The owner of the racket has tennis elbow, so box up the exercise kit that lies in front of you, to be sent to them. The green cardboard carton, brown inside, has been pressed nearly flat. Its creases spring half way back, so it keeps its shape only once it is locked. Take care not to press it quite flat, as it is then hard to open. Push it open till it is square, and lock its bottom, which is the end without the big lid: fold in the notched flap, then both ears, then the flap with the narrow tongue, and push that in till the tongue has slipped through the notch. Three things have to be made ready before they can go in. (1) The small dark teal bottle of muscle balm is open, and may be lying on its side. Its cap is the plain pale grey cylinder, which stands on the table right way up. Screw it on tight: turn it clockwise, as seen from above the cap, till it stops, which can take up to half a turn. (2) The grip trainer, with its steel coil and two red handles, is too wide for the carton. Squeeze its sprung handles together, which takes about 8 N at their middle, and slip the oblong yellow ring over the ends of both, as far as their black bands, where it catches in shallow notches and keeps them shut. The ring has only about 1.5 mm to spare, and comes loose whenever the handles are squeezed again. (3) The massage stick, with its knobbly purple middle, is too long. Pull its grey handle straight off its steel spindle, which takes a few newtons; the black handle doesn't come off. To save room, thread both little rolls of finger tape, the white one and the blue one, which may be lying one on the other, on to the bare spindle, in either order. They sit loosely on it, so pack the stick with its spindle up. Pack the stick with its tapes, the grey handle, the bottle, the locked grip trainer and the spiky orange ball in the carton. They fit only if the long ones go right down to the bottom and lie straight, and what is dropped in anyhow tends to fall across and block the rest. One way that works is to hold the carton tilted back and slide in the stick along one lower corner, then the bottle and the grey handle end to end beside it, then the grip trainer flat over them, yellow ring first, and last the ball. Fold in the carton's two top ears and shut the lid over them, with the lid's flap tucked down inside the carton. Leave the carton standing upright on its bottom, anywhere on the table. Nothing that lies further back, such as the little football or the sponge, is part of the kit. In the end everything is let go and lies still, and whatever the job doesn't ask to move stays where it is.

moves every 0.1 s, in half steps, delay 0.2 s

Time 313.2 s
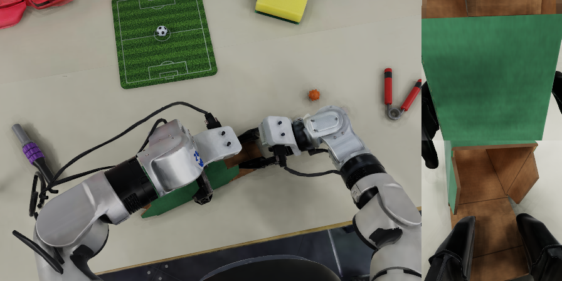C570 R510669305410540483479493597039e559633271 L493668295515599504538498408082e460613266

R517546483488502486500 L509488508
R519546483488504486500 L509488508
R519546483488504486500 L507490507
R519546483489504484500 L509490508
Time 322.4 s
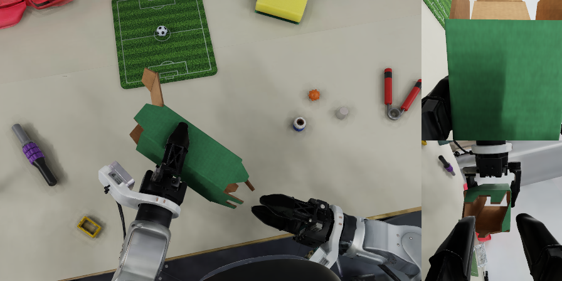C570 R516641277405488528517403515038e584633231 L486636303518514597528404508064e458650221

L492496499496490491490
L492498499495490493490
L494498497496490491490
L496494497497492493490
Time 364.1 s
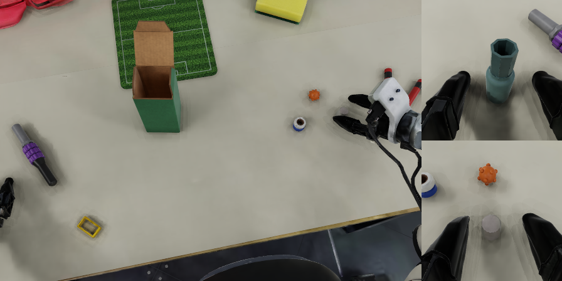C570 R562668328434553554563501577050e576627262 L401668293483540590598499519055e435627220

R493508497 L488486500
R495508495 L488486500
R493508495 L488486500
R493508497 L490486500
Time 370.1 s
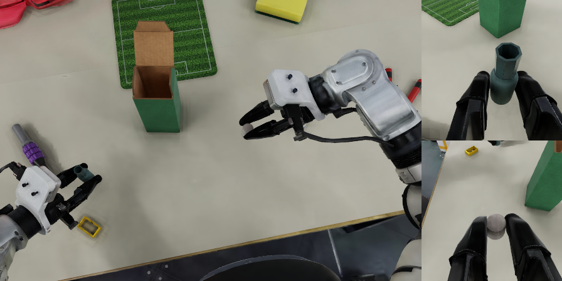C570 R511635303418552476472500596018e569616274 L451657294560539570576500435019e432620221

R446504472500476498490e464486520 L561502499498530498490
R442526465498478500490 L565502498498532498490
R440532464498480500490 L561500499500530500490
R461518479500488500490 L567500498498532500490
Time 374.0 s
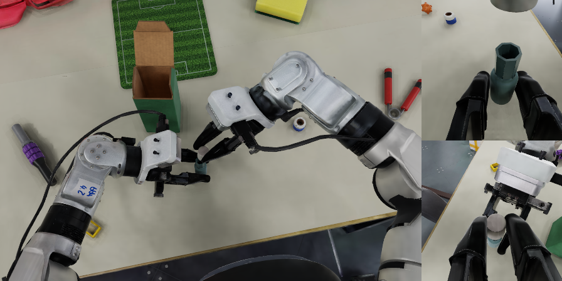C570 R495637295427552457450501586018e559612279 L498657294592539501502498400019e447629250

L504496501
L504498501
hold
hold
hold
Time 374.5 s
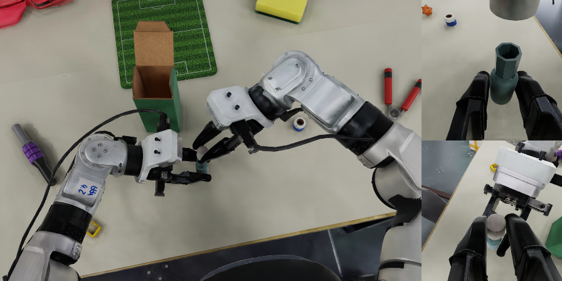C570 R495637295427552456450501586018e559612280 L499656294592538501502499400019e447629250

hold
R500510498499500504490
R500520498499500508490
R500526498498500510490
R500524500498500512490
R500522502500500508490
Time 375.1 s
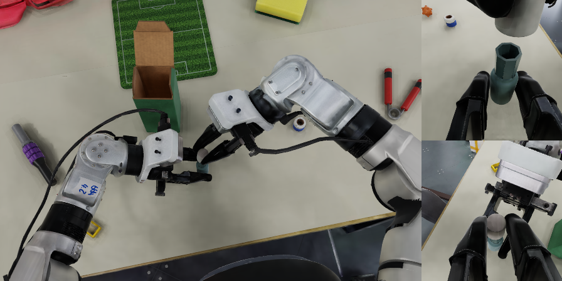C570 R495639294426550456449501586018e559614279 L499656295592538501501499400019e447629250

R500520502
R502520502
R502520500
R502518500
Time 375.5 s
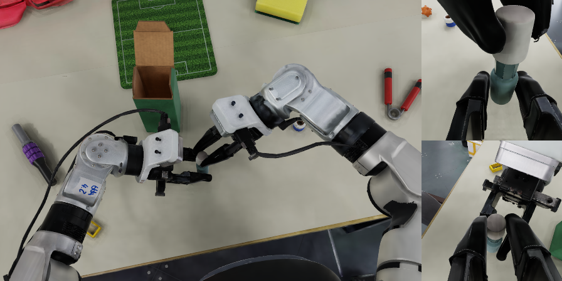C570 R495642294423546456450499586018e559617279 L499656294592538501501499400019e447629250

R500518498
R500520498
R502518498
R502514498
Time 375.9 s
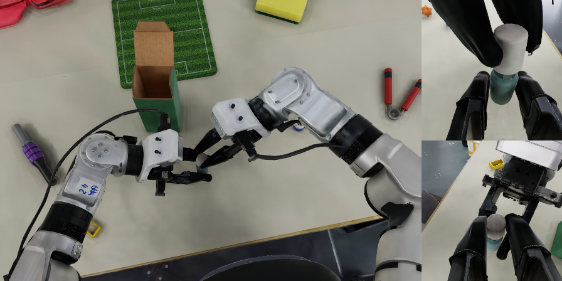C570 R495644295423546456449498586018e558618278 L499656294592538501501499400019e447629250

R502514498e502494500
R503512496e502494500
R503510496 L500496500
R503506496 L500496500
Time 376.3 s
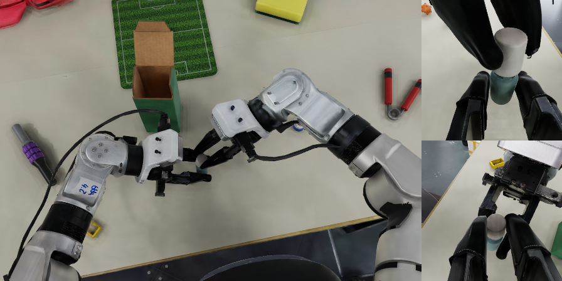C570 R494646295423547456449498586018e558618278 L499657294592539501502498400019e447629250

R502506498 L500496500
R502506498
R502506498
R502506498
R502506498
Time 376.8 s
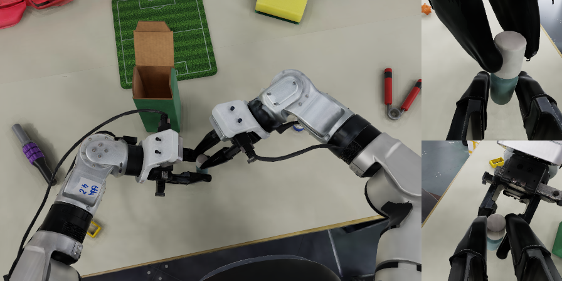C570 R495646295423546456449498586018e559618278 L499656294592539501502498400019e447629250

R502506498
R502506498
R502506498
R502506498
R502506500496514497490 L500498502500486500490
R504506501496528497490 L500498502500472500490
R504506499494538499490 L502498502500464498490
R504504501496540499490 L501498504500460498490
R502504502496542499490 L499496506502460500490
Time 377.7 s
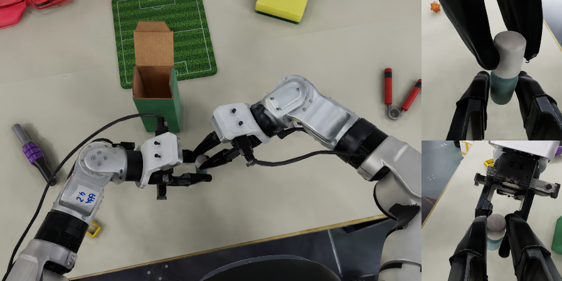C570 R494646294419545463457498590018e562618277 L499657295592539511512499401019e444630247

R502504502496542497490 L499496506502460500490
R503504505496542497490 L499496506502460500490
R504504503496540499490 L499496504502460500490
R504502503496540499490 L497498504502460500490
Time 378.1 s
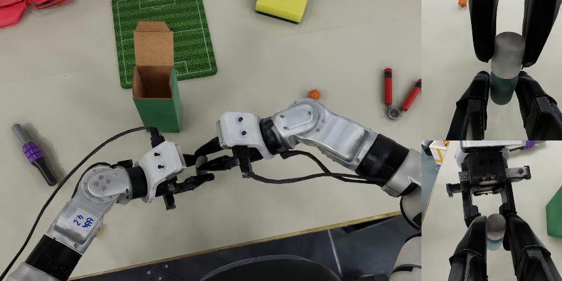C570 R494646295412545486484500599018e570617273 L499657295585538536539499408019e440630239

R504502503496542499490 L497498504502460500490
R504502503498542500490 L497500504502460500490
R504502503498542500490 L496502501502460502490
R504500503498540500490 L496500501502460502490
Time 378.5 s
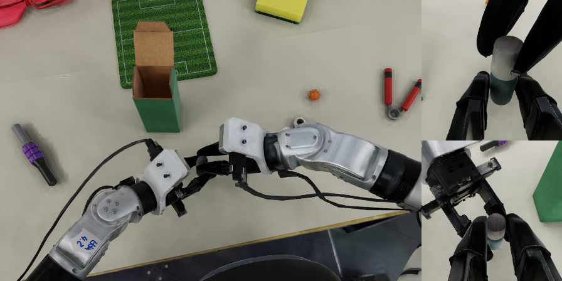C570 R494646295411544507509502600018e574617270 L499656296574538556560500420019e439632234

R505502505496540497490 L498502502502460500490
R506502503498528498490 L500502500500474500490
R506504503498514498490e501512494 L500504498500490500490
R500500500500500500490 L500500500
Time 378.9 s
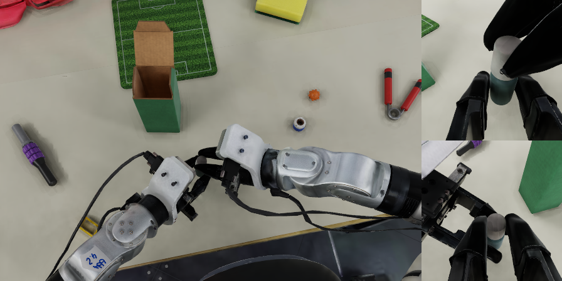C570 R494646295414544526531504595018e575618268 L498656297559538571577501436019e440634231

R500500500500500500490
hold
hold
hold
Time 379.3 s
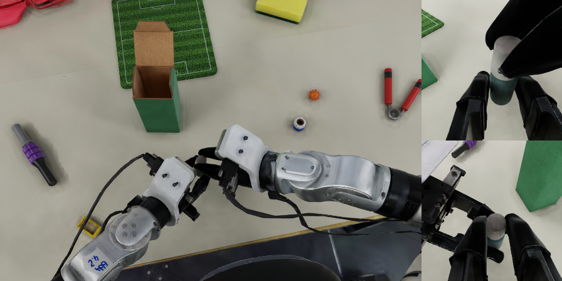C570 R494646295414544527532504595018e575619268 L498656297559538571577501436019e440634231

R504506499500506498490 L500506498502494502490
R506510499501514496490 L502508498502488502490
R506508499501518496490 L500508498502484502490
R506506501498520498490 L500506498502482502490
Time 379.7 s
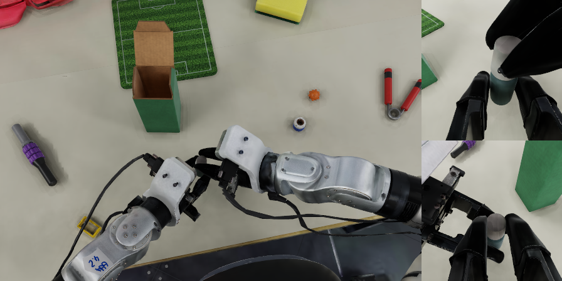C570 R494646295415544530535503594018e575620268 L498656297556538573579501439019e441635231

R504504501498520500490 L500504498502482502490
R504504501498520500490 L498504498502480502490
R504504501498512498490 L500504498500488502490
R504504501498506498490
